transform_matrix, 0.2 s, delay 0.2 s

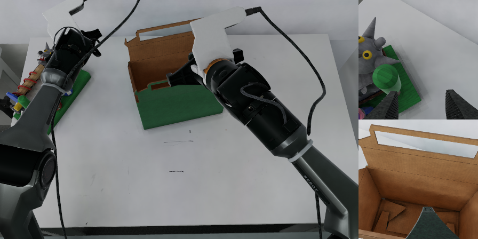R 382 -23 316, 71 30 -63, 39 -92 1, 0. L 520 283 171, 54 33 -77, 57 -82 5, 40. Camera 4 -3 850, 42 1 -91, 0 -100 -1
right matrix: 0.581 0.389 0.715 0.382 0.250 -0.921 0.298 -0.023 0.774 0.005 -0.633 0.316; gripper: 0.000
left matrix: 0.614 0.574 0.543 0.520 0.472 -0.817 0.330 0.283 0.633 0.054 -0.773 0.171; gripper: 0.040

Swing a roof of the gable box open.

right matrix: 0.547 0.390 0.741 0.387 0.244 -0.921 0.305 -0.023 0.801 0.014 -0.598 0.326
left matrix: 0.601 0.655 0.459 0.504 0.513 -0.756 0.407 0.309 0.613 -0.009 -0.790 0.167; gripper: 0.041
